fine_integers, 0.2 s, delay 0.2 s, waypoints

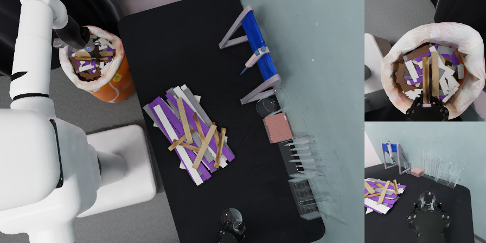R 488 -333 139, 78 57 -26, 59 -81 0, 39. L 59 573 -145, 1 0 -100, 27 96 0, 19. Camera 347 -67 1154, 4 16 -99, 97 -24 0
48848,-33325,13919,-21233,-6856,-16275,3945,5856,57347,-14525,4330,31004,26,1923

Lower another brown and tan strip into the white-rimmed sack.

48842,-33325,13913,-21226,-6846,-16262,0,5705,57458,-15822,4375,31011,40,1650
